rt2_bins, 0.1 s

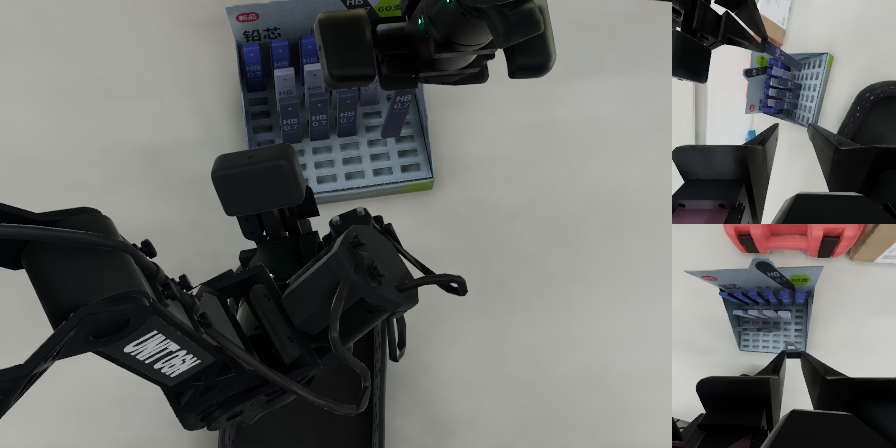R 418 -93 164, 24 16 -96, 16 -98 -12, 17. L 298 9 152, 83 -7 -55, -55 -24 -80, 32. Camera -13 -13 838, 40 -2 -92, -2 -100 1

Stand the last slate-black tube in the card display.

0 131 127 127 135 125 126 255 129 130 127 113 130 133 150
